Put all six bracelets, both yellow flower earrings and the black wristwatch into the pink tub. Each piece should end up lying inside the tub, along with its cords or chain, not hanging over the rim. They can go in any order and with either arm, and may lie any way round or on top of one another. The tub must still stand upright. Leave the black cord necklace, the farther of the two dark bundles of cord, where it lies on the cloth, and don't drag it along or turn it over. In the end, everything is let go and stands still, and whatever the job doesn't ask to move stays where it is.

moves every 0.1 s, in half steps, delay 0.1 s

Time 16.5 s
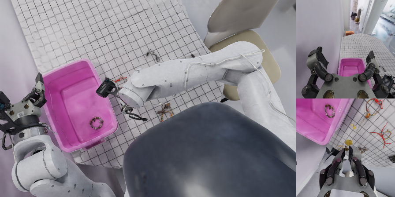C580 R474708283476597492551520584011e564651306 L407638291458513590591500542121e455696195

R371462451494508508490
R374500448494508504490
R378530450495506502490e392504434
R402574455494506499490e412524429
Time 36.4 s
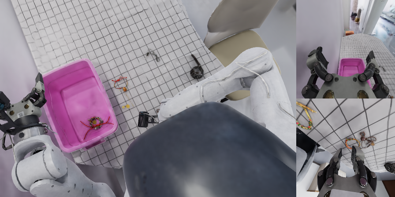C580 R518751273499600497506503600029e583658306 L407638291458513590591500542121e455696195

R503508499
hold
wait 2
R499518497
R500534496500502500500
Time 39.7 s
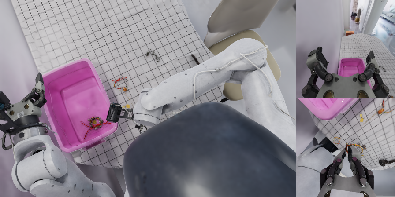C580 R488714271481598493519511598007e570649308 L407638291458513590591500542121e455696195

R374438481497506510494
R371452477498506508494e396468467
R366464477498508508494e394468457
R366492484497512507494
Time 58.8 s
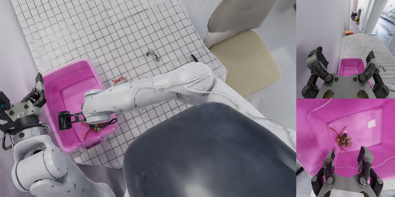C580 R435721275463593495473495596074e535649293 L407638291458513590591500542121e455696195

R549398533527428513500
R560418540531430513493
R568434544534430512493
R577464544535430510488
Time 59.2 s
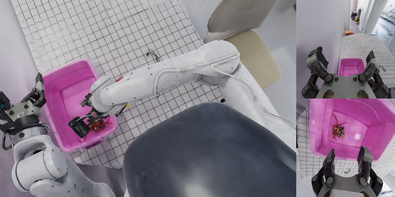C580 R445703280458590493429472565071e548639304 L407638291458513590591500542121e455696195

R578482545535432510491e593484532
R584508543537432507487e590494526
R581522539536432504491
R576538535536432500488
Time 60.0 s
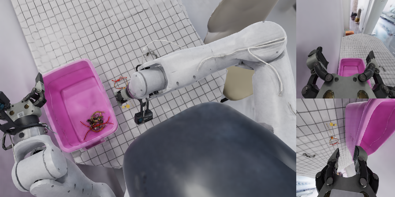C580 R473712292459591496420462454043e570628311 L407638291458513590591500542121e455696195

R524580514536430482491
R504594502532430480495
R488604492530428479500
R472610484525434481500
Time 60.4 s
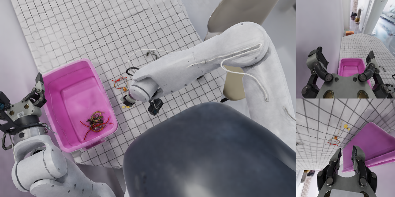C580 R476730294471596500452486413032e556622307 L407638291458513590591500542121e455696195

R466610479520442481500
R468588480513456486500
R471568482508470488500
R482544491505482494500
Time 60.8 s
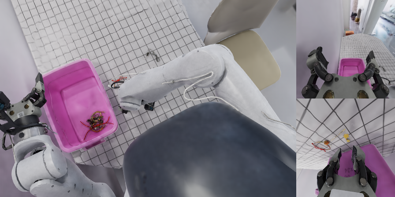C580 R470749290481598503487501401032e537630298 L407638291458513590591500542121e455696195

R487526494504490497500e490532488
R496512498e501520498
R496504498
hold
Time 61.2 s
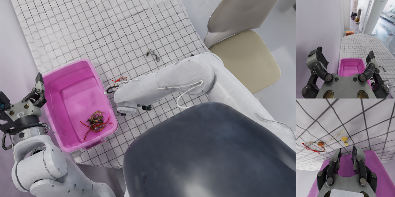C580 R468754289483599504495503400032e534636295 L407638291458513590591500542121e455696195

hold
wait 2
R497514501499502506500
R494530499500504513500
R501532498500504509500
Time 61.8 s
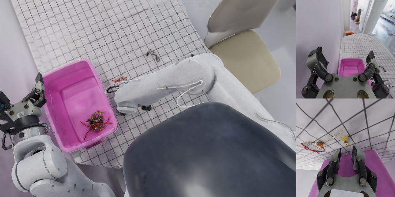C580 R467755289480598504493503400032e534637295 L407638291458513590591500542121e455696195

R505526498
R501514503
R499506502
R498504499500498500468
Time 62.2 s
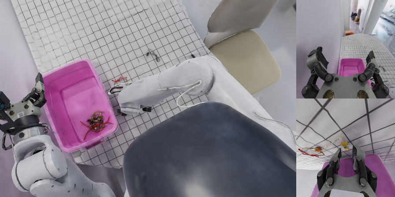C580 R468760289478597505492503400032e535641296 L407638291458513590591500542121e455696195

R500504500500498500468
R500502500502500501480
R500502500502500501490
R501502498500500500490
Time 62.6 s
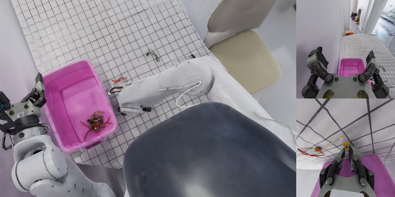C580 R467760289477597505492503400011e535641295 L407638291458513590591500542121e455696195

R501502498500498500490
hold
R506484501497506501490
R510468503496512503490
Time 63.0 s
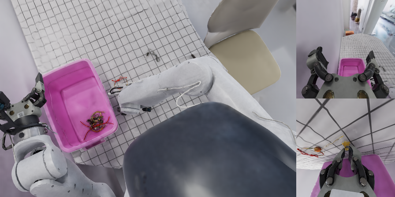C580 R468760289477597505492503400011e536640296 L407638291458513590591500542121e455696195

R518432513490534511490
R527408518482554518490
R532396520476568522490
R531396519472574522490
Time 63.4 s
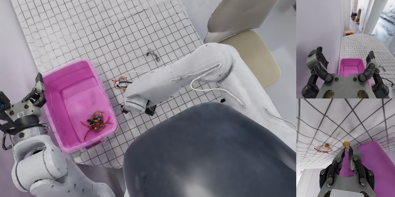C580 R472746290471596503464492407011e547635304 L407638291458513590591500542121e455696195

R523398513467574522490
R515400510464574523490
R504404502461574521490
R497408496459572520490
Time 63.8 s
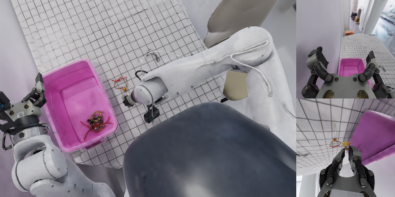C580 R475726292458591501425465444011e570636311 L407638291458513590591500542121e455696195

R480412490458570517490
R472418484455570511490
R450430474453570506490e476524495
R435440469453568501490e444506497
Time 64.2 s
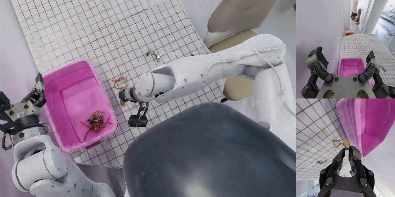C580 R471709290449586498414449503011e579645310 L407638291458513590591500542121e455696195

R416458462453570495490
R405472458455568492490
R406504452456566485490
R407524453458566482490
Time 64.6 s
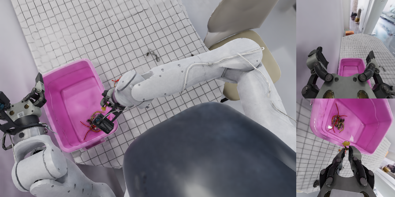C580 R457703285450586495427460555011e565648308 L407638291458513590591500542121e455696195

R416552453460566481490
R424570454463568480490e399554424
R445592458464570478490e417558420
R459602456464572478490
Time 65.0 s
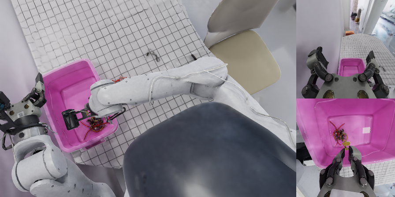C580 R439714278460591494469493595011e542657295 L407638291458513590591500542121e455696195

R484614459470568474490
R500620460475562474490
R506602461483546476490
R506582465490530480490
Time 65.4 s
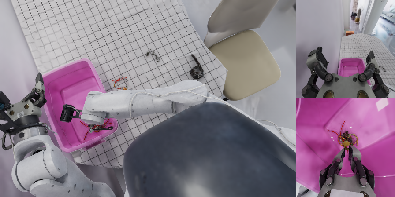C580 R436737273473596492518513598011e531665280 L407638291458513590591500542121e455696195

R500550473495516487518
R501532480498508490518
R497512488499502497515
R499502493
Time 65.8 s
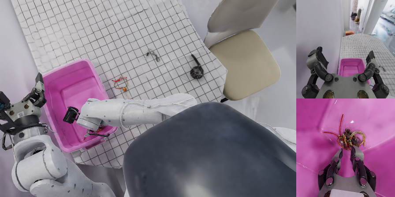C580 R437747269481598492530514594026e525666270 L407638291458513590591500542121e455696195

hold
hold
hold
hold
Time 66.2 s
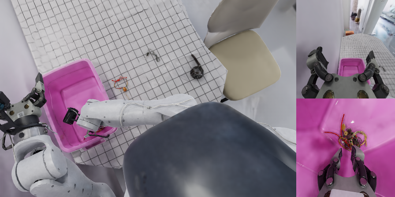C580 R436747268480598492530514594028e525666270 L407638291458513590591500542121e455696195

hold
hold
hold
hold
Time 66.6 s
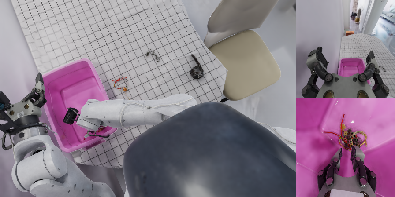C580 R436747268480598492530514594028e525666271 L407638291458513590591500542121e455696195

R497474510501496507500
R494448517502490514500
R490410535511474523500
R485384544517460528500
R493370555523450527500
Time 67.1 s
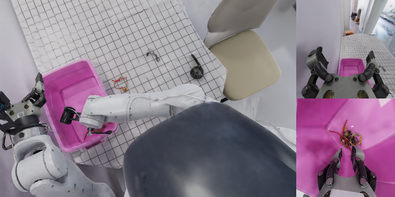C580 R435734271470595492514513598028e532665280 L407638291458513590591500542121e455696195

R503370562528444525500
R529382572531444524500
R553392579531446524500
R580428592529450518500
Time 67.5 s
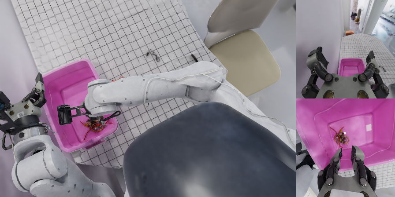C580 R438710281456590493472493596028e544657296 L407638291458513590591500542121e455696195

R597458598529452514500
R606504598528454507500
R604536593527456504500e615510520
R592574580527456504500e596526504
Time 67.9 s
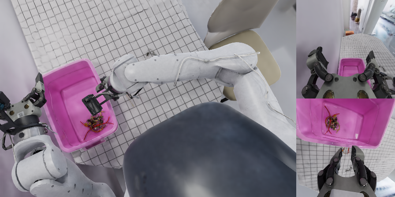C580 R456704298450587494440471575028e565652306 L407638291458513590591500542121e455696195

R579598567523456502500
R566620556522456495500
R553626555520458490500
R535628542516458481500e459488502
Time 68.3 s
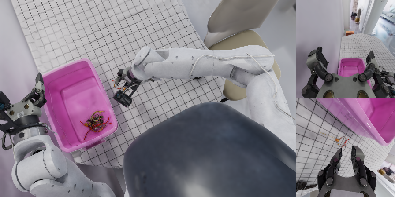C580 R470723311452587493420459543028e577656306 L407638291458513590591500542121e455696195

R519626534516460477500e419478503
R499598526514468476500
R489578517510478476500
R481548506505488485500
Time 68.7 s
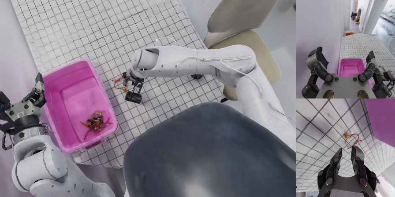C580 R474745317466594491407468519028e567654306 L407638291458513590591500542121e455696195

R486530502504492491500
R493516501503496495500e468490493
R495506497e481490498
R496498505
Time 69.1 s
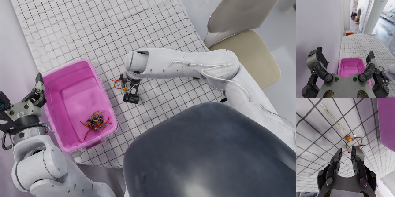C580 R472753317474596491404476513028e555655303 L407638291458513590591500542121e455696195

R496498503
hold
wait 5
R496504505512502493500
R492510507524502487500
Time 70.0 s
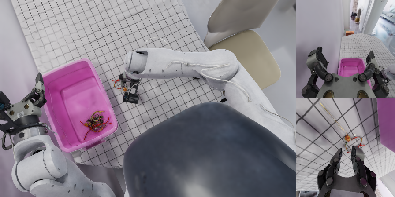C580 R472753319476597494404477512028e554654303 L407638291458513590591500542121e455696195

R491518491512500493500
R495526487
R502526496e479496492
R502524496e478492494
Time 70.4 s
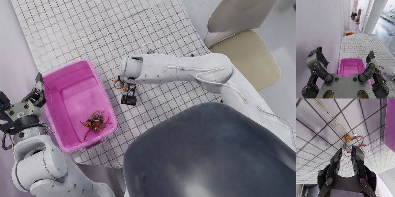C580 R470756319480598502403480512028e551656301 L407638291458513590591500542121e455696195

R502512501
R501506503
R500508500500500500472
R501512498500500500472
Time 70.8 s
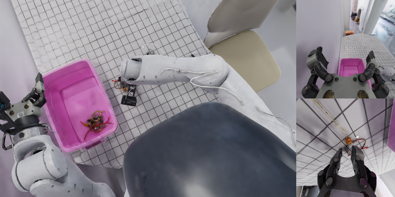C580 R470758319480598502403480511022e548655300 L407638291458513590591500542121e455696195

R503510495500500500484
R503506495e492494498
R503506495e492494498
R504506495
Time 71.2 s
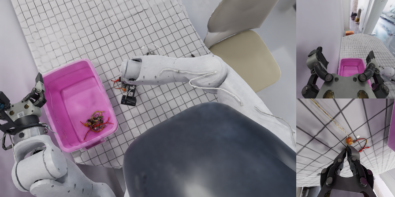C580 R470759319479598503403479512002e547655300 L407638291458513590591500542121e455696195

R504506495
R504504495
R504504495
R504504495
R508488497
R511472496497500501498
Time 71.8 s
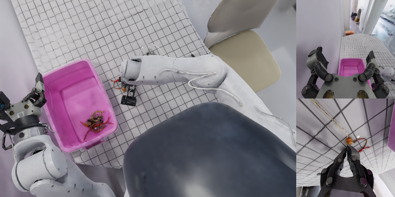C580 R470759319479598503403479511002e547654299 L407638291458513590591500542121e455696195

R519434502498506508498
R530402508499510515498
R529376501493522519498
R524364496490532520498e601436535
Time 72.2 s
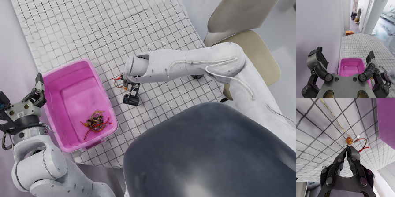C580 R474745318474596503405474517002e559646307 L407638291458513590591500542121e455696195

R499362479484542519498e570444521
R480366473481550515498
R449380453478552514498
R430394442477550511498
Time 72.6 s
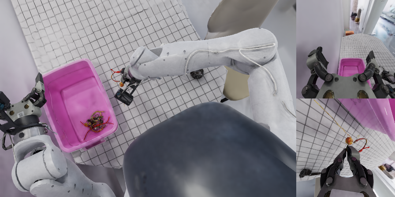C580 R473719314463593502420468551002e570637311 L407638291458513590591500542121e455696195

R411418428478544509498
R398436422478538509498
R391462414475538506498e407534472
R388482410473538505498e398546459
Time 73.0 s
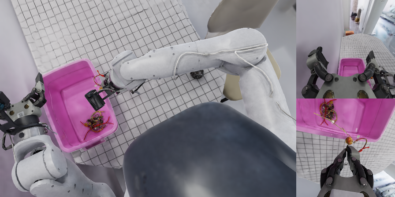C580 R455703301458591501445474579002e559636308 L407638291458513590591500542121e455696195

R394518402465546499498
R406544405463556493498
R439588419462562486499
R467618431463564480499
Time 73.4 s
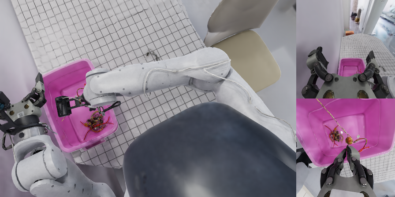C580 R435708286459591496480495598002e540646298 L407638291458513590591500542121e455696195

R491632449468560478499e451584423
R499628455472554480499e461578421
R500608460477544484499
R496588467482536487499
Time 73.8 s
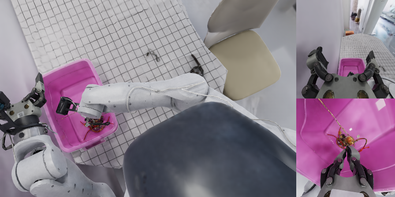C580 R433730279468595493519514597002e530658285 L407638291458513590591500542121e455696195

R492554476488524492527
R494534481493514497527
R494514488496506500520
R499506493
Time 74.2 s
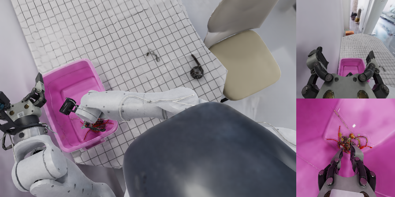C580 R432742275472596491538519591023e525663274 L407638291458513590591500542121e455696195

hold
hold
hold
hold
